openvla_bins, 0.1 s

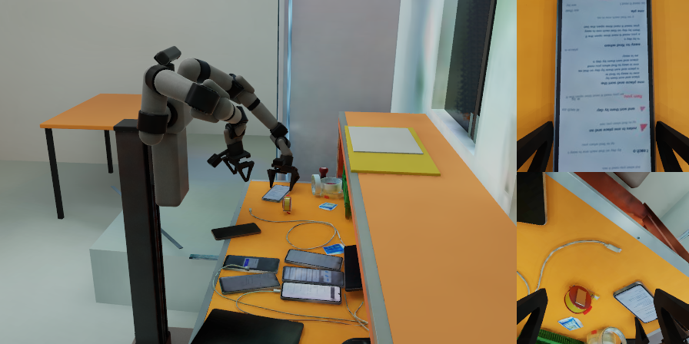R -66 11 1902, 15 89 42, -50 -30 82, 88. L 95 63 2186, -20 97 -15, -93 -14 34, 82. Camera 828, 0 -94 -34

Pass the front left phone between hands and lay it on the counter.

128 128 128 128 128 128 254 128 128 128 128 128 128 117
